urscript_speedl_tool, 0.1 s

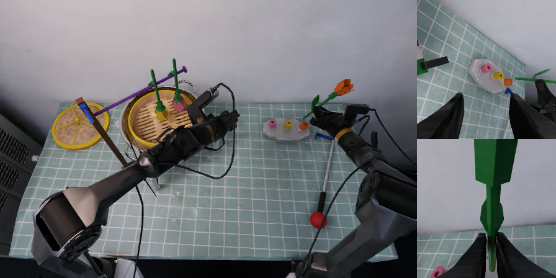R 374 687 507, -23 33 91, 95 28 14, 7. L 55 599 400, 50 59 63, 67 -73 14, 39. Camera 849, 0 87 50, 100 0 0

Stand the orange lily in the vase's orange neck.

speedl(in_tool([-0.022, 0.025, -0.001, -0.01, -0.04, -0.05]), a=5) # right
rq_move(255) # right
speedl(in_tool([0.000, 0.000, 0.000, 0.00, 0.00, 0.00]), a=5) # left
rq_move(153) # left
